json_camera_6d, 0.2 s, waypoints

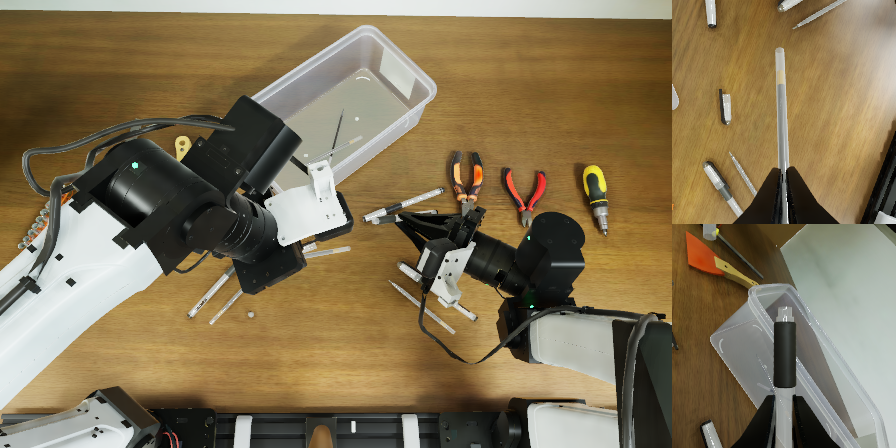R 96 -4 652, -85 -42 31, 25 -84 -48, 10. L -52 36 566, 34 27 90, 37 84 -39, 3. Camera 747, 1 -36 -93
{"right": {"position": [0.096, -0.004, 0.652], "rotation": [-0.462, 0.332, -0.822, 0.247, -0.842, -0.479], "gripper": 0.010}, "left": {"position": [-0.052, 0.036, 0.566], "rotation": [0.862, -0.469, -0.191, 0.372, 0.842, -0.392], "gripper": 0.003}}

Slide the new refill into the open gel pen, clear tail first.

{"right": {"position": [0.096, -0.004, 0.652], "rotation": [-0.462, 0.333, -0.822, 0.247, -0.842, -0.480], "gripper": 0.000}, "left": {"position": [-0.035, 0.002, 0.551], "rotation": [0.877, -0.447, -0.176, 0.379, 0.869, -0.319], "gripper": 0.000}}
